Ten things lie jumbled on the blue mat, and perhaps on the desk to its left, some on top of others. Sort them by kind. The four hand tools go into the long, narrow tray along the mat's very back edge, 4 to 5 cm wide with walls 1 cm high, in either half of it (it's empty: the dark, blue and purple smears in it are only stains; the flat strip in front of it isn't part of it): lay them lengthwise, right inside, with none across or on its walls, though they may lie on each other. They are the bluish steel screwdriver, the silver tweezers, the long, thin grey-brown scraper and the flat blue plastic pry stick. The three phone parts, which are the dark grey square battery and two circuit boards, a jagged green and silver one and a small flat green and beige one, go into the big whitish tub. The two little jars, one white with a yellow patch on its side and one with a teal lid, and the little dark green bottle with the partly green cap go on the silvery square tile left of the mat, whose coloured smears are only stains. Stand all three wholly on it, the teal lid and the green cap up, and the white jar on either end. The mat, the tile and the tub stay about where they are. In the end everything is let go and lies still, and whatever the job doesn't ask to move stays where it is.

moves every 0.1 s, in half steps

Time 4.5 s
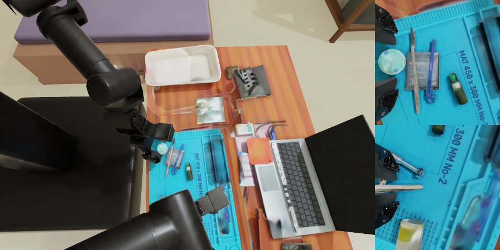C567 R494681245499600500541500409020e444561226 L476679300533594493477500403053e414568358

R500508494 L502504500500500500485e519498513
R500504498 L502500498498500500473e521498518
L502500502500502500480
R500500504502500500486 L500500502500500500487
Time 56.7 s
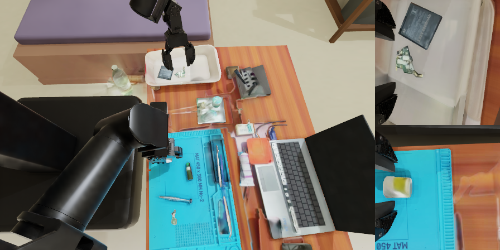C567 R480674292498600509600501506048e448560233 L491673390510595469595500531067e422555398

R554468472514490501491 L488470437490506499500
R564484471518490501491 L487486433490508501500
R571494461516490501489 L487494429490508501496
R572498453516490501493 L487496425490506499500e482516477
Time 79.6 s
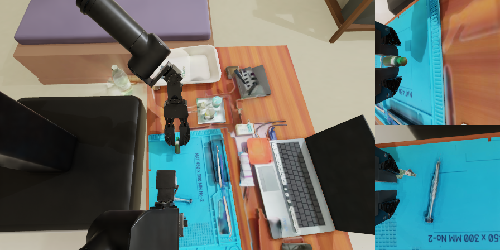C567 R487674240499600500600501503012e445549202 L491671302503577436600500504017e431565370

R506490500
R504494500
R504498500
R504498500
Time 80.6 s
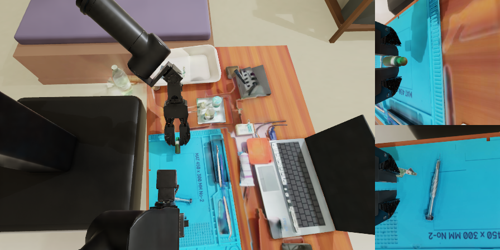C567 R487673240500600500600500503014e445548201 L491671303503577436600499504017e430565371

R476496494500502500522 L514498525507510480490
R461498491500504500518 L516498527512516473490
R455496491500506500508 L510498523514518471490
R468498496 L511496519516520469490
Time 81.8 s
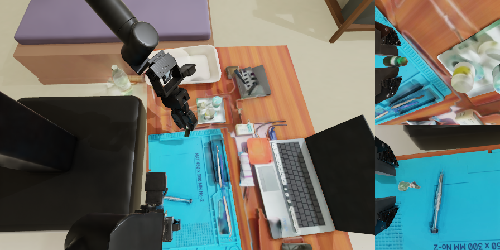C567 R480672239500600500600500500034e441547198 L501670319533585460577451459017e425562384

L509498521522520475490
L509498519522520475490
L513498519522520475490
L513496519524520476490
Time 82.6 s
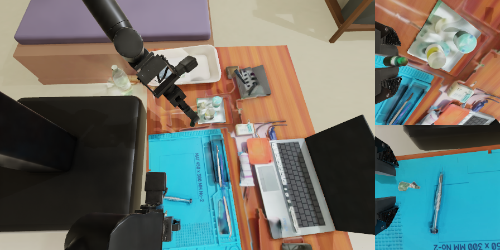C567 R480672239500600500600500500034e441548198 L507669329553582478544451425017e424561387

L513498517526518480490
L511498521527518482490
L515496521528518480490
L517496521530518480490
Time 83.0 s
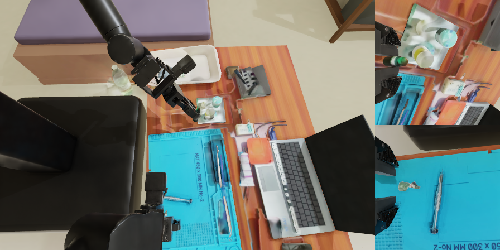C567 R480672239500600500600500500034e441548198 L509669334562578487528463412017e425561386

L515500519529518482490
L517498515529518482490
L517498519529516482490
L515498517531516482490
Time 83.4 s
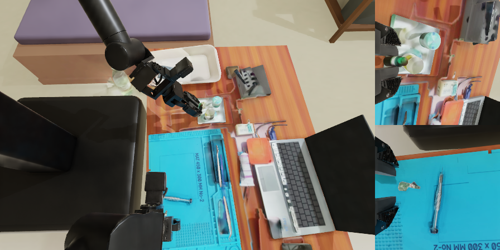C567 R480672239500600500600500500034e441548198 L512669339570571496514481403017e426562384

L515500517531516482490
L517504515525514486490
L515506517519510491490
L515504515515506493490
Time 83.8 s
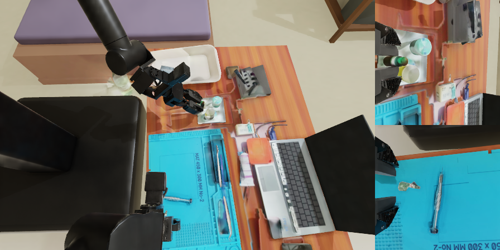C567 R480672239500600500600500500034e441548198 L514670344575566502505497400017e428563380

L512508507508504495490
L506510498
L504512496
L504508496502502498490
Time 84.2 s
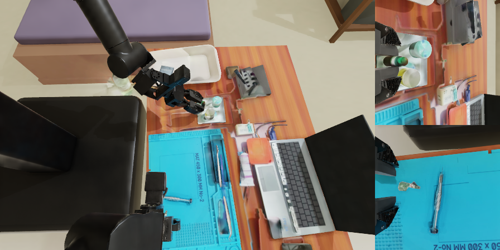C567 R480672239500600500600500500034e441548198 L515673345576565503504500400017e428564377

L504508496
L504508496
L504504494500502500514
L502502496
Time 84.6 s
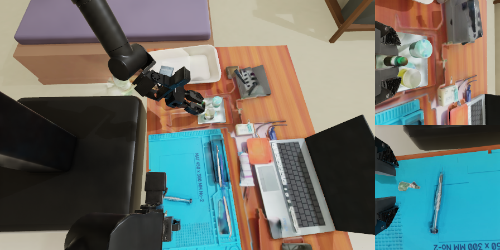C567 R480672239500600500600500500034e441548198 L516674345576564503504500400022e429564374

L500502496500500500515
L504498496498500498508e494502494
L502498494
hold
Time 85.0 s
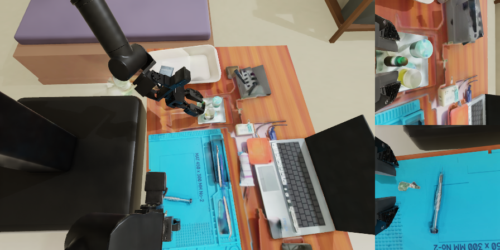C567 R480672239500600500600500500034e441548198 L516674345577564503504500400032e428564374

hold
hold
hold
hold
hold
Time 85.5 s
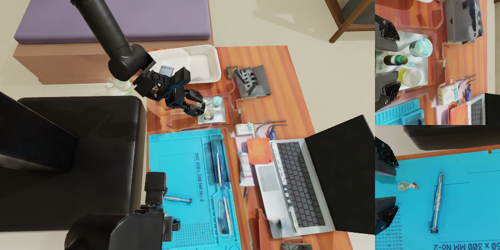C567 R480672239500600500600500500034e441548198 L516674344577564503504500400032e428564374

hold
hold
R500510498 L492488499
R500520498 L486476501
R498538496 L476458500
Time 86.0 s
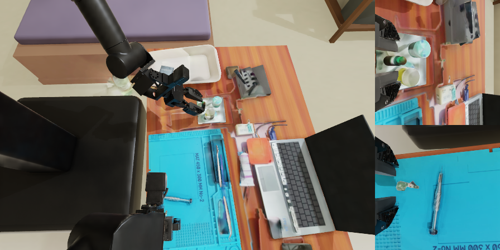C567 R480675239500600500600500500034e441549199 L514670345577564503504500400032e427563379

R498546496 L470450498
R496534496 L476464494
R496522494 L476476502
R498516496 L475478508500502504500
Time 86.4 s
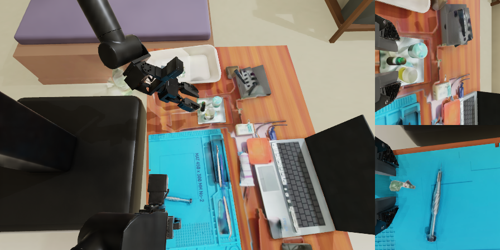C567 R480681239500600500600500500034e442551203 L510663345577564503504500400032e424560388

R498516498 L475480512
R498512498 L483484509
R498508498 L481492507
R498504498 L481496507
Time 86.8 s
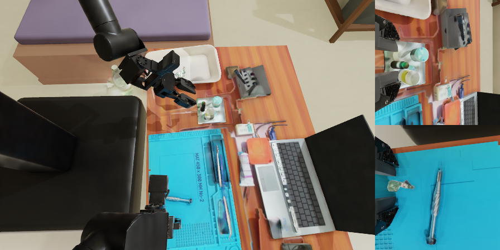C567 R480683238500600500600500500034e442552204 L507660347576565502504499400032e423558393

R498504500 L483496507
R498504500 L485496507
R498504500 L485496507
R498504498 L486496505
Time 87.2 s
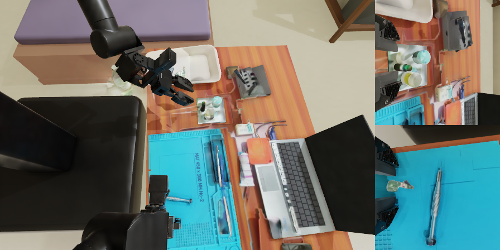C567 R480683238500600500600500500034e442553205 L505659348576565502504499400032e421557395

R498504500 L488496503
L494498502
L496500500
hold
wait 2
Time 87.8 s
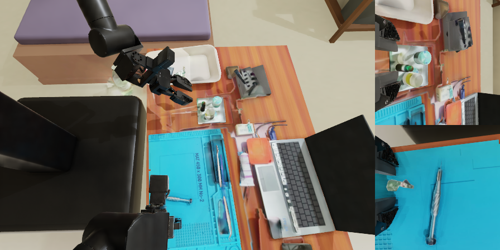C567 R480683238500600500600500500036e442553205 L504659349576565502503499400032e421556396

R496502500
hold
R496502500
R496502500
R496502500
R496502500
R496502500
R496502500
R496498500500498500491
R496496500500498500491
R498496500500498500493
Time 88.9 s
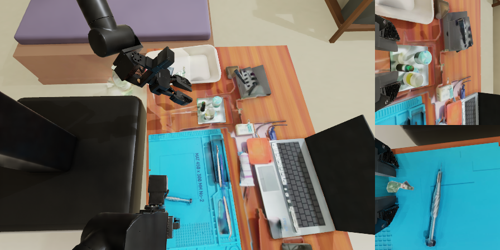C567 R480683239500600500600500501030e442552204 L503659349576565502503500400032e421556396

hold
R502498498500500500483
R502498496500500500484
R504500496500500500487
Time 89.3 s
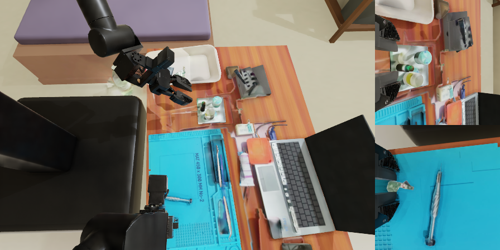C567 R480683239500600500600500501019e442552204 L503659349576565502503500400032e421556396

R500500498498500500493
R500500498498500500494
R500498498500500500494
R500496500500500500504
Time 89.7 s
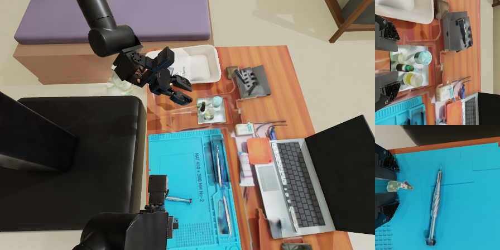C567 R480682238500600500600500501019e442552204 L503659349576565502503500400032e421556396

R500492500
R500482502
R500472498
R502458500
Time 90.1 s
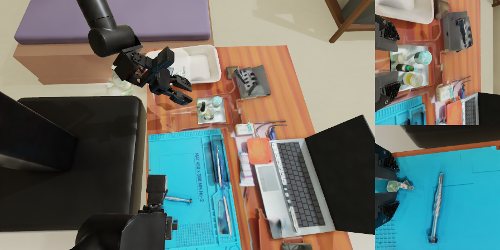C567 R479679238500600499600500500019e441550202 L503659349576565502503500400032e421556396

R504448502
R504464504
R504486504
hold
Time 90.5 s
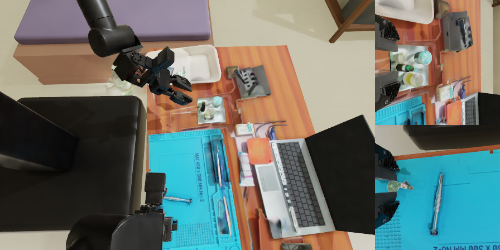C567 R480673238500600500600500501019e441548199 L503659349576565502503500400032e421556396

hold
hold
R497500518500506500500
R493502536500514500490
R488502557502526500504
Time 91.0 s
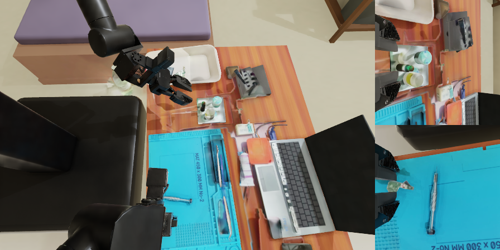C567 R479673242500600499600500493019e441551202 L503659349576565502503500400032e421556396

R488502559502534500500
R490502559502538500500
R490502557500540500500
R488504553500540500500
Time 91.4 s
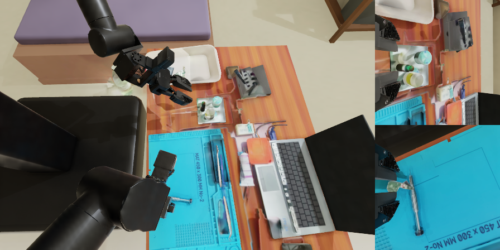C567 R477674254501600500594499467019e437558211 L503659349576565502503500400032e421556396

R488504555500540502500
R486504551500540502500
R488502553502540500490
R484504551502540502490
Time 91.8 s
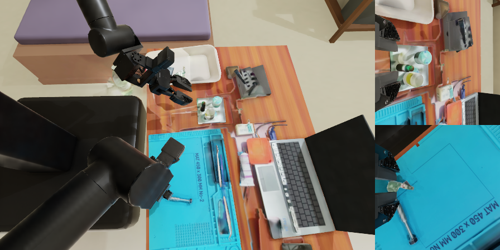C567 R476674265501600500582499443019e431564225 L503659349576565502503500400032e421556396

R484506553500540502504
R484506553500540502500
R482506551502540502500
R485504547500542502500
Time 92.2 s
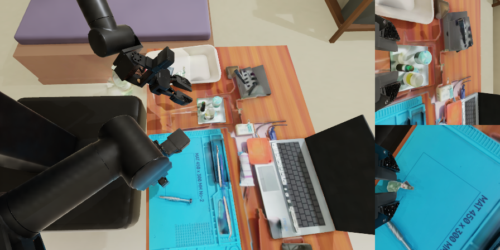C567 R474674276501600500563499422019e425568239 L503659349576565502503500400032e421556396

R482504549500542502500
R482506555502540502500e504500528
R487506547500540502500
R495506542498540500500
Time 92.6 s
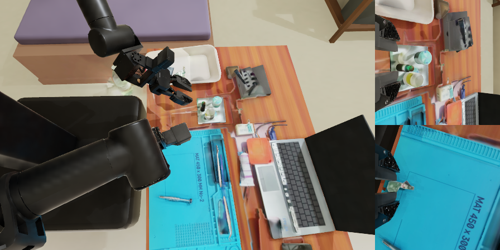C567 R471675288500600500538500408019e424568247 L503659349576565502503500400032e421556396

R493508546498540500500
R489512545498536502500
R489512539500530502500
R494510528500520500500
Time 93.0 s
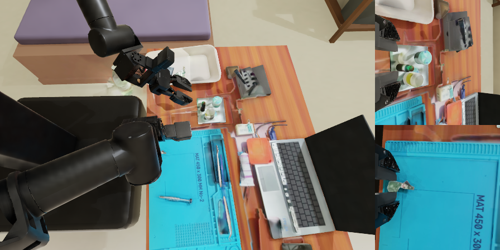C567 R470677297500600500515500401019e427567248 L503659349576565502503500400032e421556396

R492512522498510500500
R495516520
R497516516
R497512512500502500500
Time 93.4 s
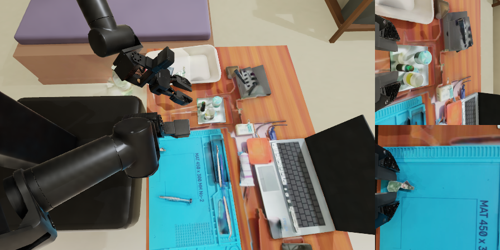C567 R469679300500600500511500401019e429567249 L503659349576565502503500400032e421556396

R497510510
R498512506
R498514502
R498514500
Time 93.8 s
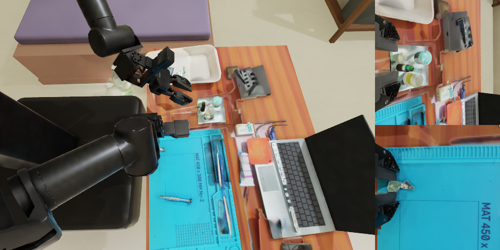C567 R469682301500600500510500401019e431566249 L503659349576565502503500400032e421556396

R498508502500500500514e521496491
R500504502500500500512e521496489
R504502494498496498509
R500502496
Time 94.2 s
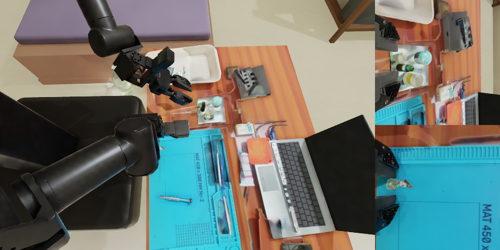C567 R469682301500600500511500401029e434566247 L503659349576565502503500400032e421556396

hold
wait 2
R500480500
R500460500500502500500
R514462477500506500500
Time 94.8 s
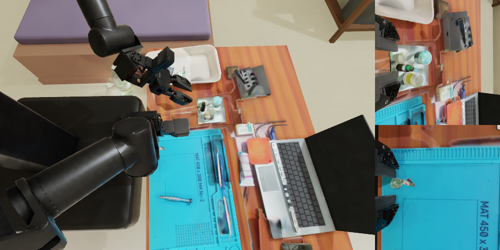C567 R469678300500600500510500400029e433566244 L503659349576565502503500400032e421556396

R525474454502508500500
R533486432500510500500e512494441 L489504485500500506500
R531490432500510500500e514492443 L480508472499498512500
R535492432498508498500 L471512454499498520500
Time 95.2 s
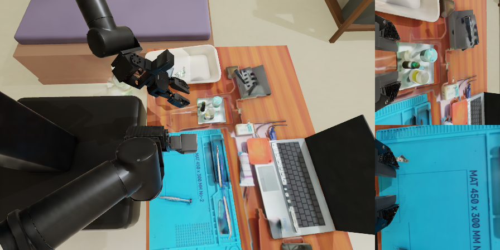C567 R474675288500600500503500400029e434566234 L500660346572570503504500400032e421556396

R535490436500510498500 L466512443496498528500
R535490436500512500500 L464512437494500530500
R533492436500512500500 L468510440496498530500
R533494436500510500500 L470510442496498530500
